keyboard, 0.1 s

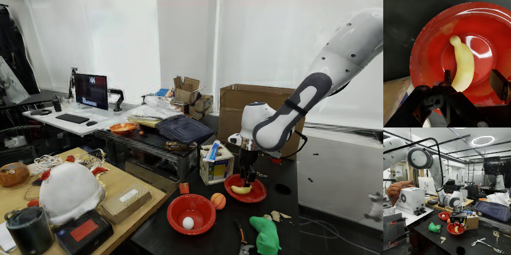R 238 489 619, 0 100 0, 4 0 -100, 55. Camera 563, 0 36 93, 100 -1 0

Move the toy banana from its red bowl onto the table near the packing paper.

> a2 f5
